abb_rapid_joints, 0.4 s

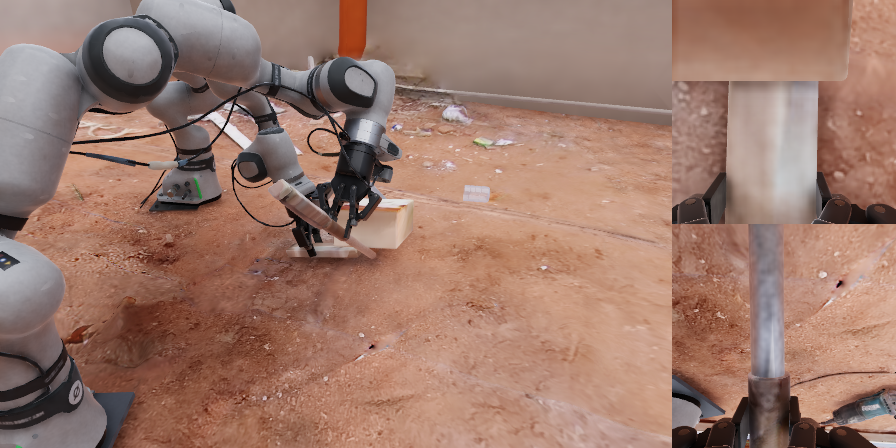R joints 63 38 -32 -79 -1 79 -36, 474 -183 245, -25 -55 -80, 92 -40 -2, 31. L joints -64 29 15 -138 -20 185 -16, 416 95 26, 32 -16 -94, -29 -96 6, 64. Camera 448 -923 676, 2 87 -49, 100 -3 0
T_ROB_R: MoveAbsJ [62.6,37.7,-32.2,-78.5,-1.1,79.4,-36.4], vmax, fine, tool0;
T_ROB_R: g_MoveTo 30.7;
T_ROB_L: MoveAbsJ [-64.3,28.6,15.2,-138.3,-20.4,185.0,-15.7], vmax, fine, tool0;
T_ROB_L: g_MoveTo 63.9;

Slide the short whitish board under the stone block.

T_ROB_R: MoveAbsJ [62.6,37.9,-32.1,-77.9,-1.0,79.6,-36.3], vmax, fine, tool0;
T_ROB_R: g_MoveTo 0.2;
T_ROB_L: MoveAbsJ [-64.8,30.4,15.7,-137.7,-20.5,188.1,-16.4], vmax, fine, tool0;
T_ROB_L: g_MoveTo 24.0;
